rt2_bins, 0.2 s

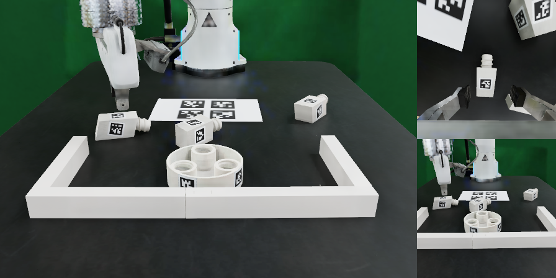R 432 -138 71, 0 1 -100, 94 33 0, 58. Camera 1049 17 263, -92 -2 -40, -2 100 0

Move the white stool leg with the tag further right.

0 126 123 127 128 129 117 70
